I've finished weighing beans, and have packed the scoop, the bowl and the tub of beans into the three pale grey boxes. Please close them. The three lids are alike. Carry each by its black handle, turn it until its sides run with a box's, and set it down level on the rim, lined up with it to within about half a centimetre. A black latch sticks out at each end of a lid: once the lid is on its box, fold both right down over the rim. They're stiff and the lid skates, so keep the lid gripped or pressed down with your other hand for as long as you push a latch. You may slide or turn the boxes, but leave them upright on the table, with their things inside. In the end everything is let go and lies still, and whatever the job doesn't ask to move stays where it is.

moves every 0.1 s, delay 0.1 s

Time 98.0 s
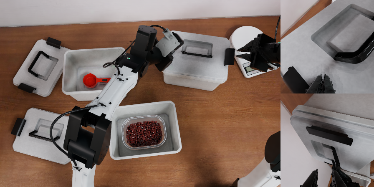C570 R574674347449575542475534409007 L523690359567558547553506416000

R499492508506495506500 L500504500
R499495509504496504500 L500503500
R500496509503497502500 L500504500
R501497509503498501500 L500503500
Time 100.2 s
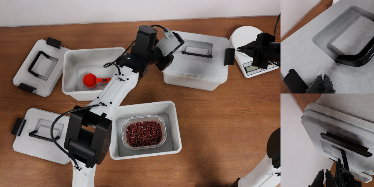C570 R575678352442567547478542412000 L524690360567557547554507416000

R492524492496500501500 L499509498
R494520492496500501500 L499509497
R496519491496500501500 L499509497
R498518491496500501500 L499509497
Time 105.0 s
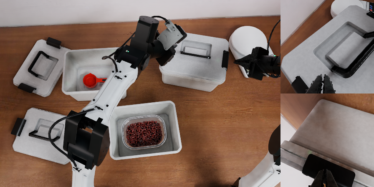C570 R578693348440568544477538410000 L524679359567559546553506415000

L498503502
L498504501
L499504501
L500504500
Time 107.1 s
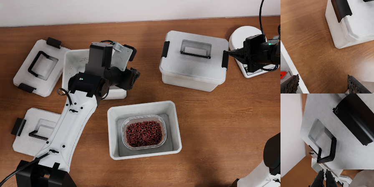C570 R564673346441569541525564428000 L483681333546575547586476455052

R453494496525464479500 L432512459480469492500
R453497497526464479500 L434514458480470490500
R453501497526463479500 L437517458481471488500
R452505495525463479500 L439520458482472487500
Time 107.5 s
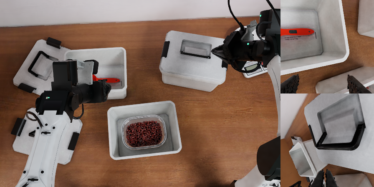C570 R550668346441570540560571463000 L459684319535582546593463493052

R452509494525464480500 L442521457483473485500
R453510494525464480500 L443521458484473484500
R453512491524464480500 L444521458485474483500
R453515491523464480500 L445520459487474483500
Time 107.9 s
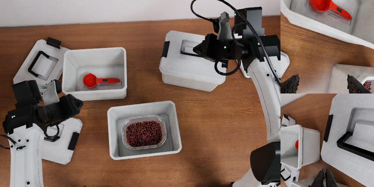C570 R535666346440570539578562509000 L436690304532585542582453533052

R453515491524464480500 L445521459488475482500
R453515492525464481500 L445524460489477482500
R453516493525464481500 L446525461490477481500
R453517494525465481500 L445521464492478482500
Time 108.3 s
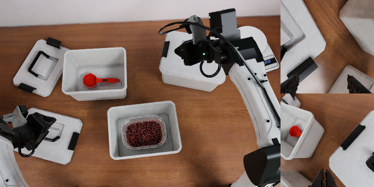C570 R520665344439569538576538553000 L415696289533585542554447565052

R452518495525465481500 L449516472495480485500
R451519498526465481500 L453515478497483487500
R451520500526465482500 L472517489499489490500
R451522500526465482500 L486519499500494493500
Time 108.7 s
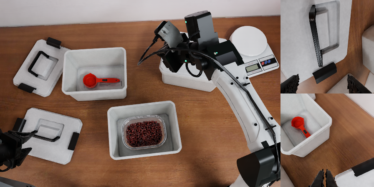C570 R505664342437568538555505584000 L398702278535583544526446580052

R454522499524468483500 L498515505501498495500
R455522499523470484500 L503513506500499496500
R463521500519475486500 L507511504500499495500
R468522500515479488500 L508510502499499494500
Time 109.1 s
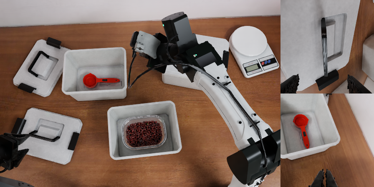C570 R492664342434566536525473593000 L394705278534582546523445580052

R477523501509485491500 L508508501499500494500
R481523500505489493500 L507508501499500495500
R486523500501493495500 L507508501499500495500
R488523500499495497500 L507508501499500495500
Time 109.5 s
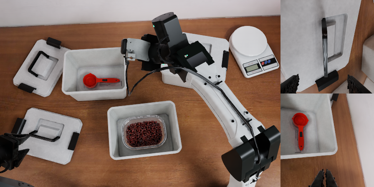C570 R488664342434566536509459591000 L394705278534582546522445581052

R488523499497497498500 L507507501499500496500
R489524499496498498500 L505504502
R489525498495498497500 L503501502
R490525497495498497500
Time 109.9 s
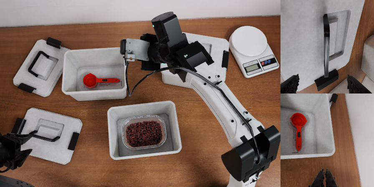C570 R487663342433565537507457590000 L396707278537581546520445581052

R492522498495498498500
R496513498497499499500
R499506499
R499502498
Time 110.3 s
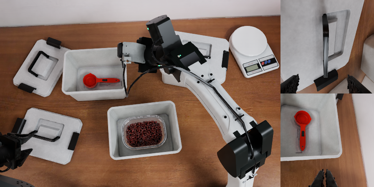C570 R485669342434567534505459591000 L396707278537581546519445581052

R499502498
R499502498
R499502498
R500502499
R500502499
R500502499
R500502499
R500502499
R500502499
R500502499 L501502500
R500502499 L502504501
R500502499 L506509505501500501500
L509514508501499502500
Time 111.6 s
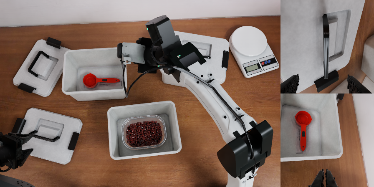C570 R485669342434568533505460591000 L396708279536581546520445581052

L512517509
L512516510501498500500
L508513508
L507511506
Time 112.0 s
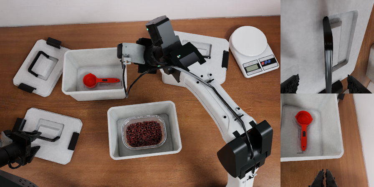C570 R485669342434568533505460592000 L400716282535581547522445580052

L504508503500498499480
L504507502500499499480
L502504501500499499491
L501502501
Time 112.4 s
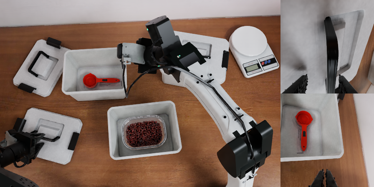C570 R485669342434568533505460592000 L401719283534581547521444580032

hold
hold
hold
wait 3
L500499500500500500468
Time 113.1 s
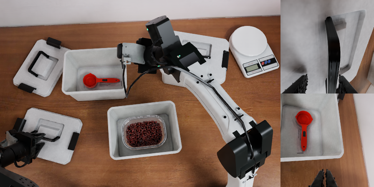C570 R485669342434568533505460592000 L401719283534581548520444581032

L500500500500500500468
L500500499499500500490
L499502497498500501495
L499502497498500501495
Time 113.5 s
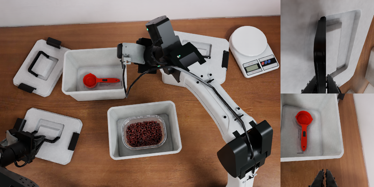C570 R485669342434568533505460592000 L402719284535580549520443580006

L499502497498500501494
L499501497
L499501497
L499495498
L499490497
L499471499
L499452500
L498432509502499504494
L495418519506498507494
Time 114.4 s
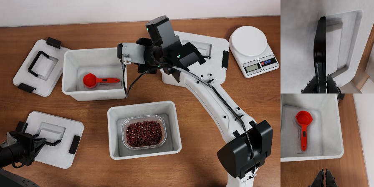C570 R485669342434568533505460592000 L404712281539582542517448584006

L501413525507498507494
L506415526506497505494
L516429533505495504494
L523442538504493503494
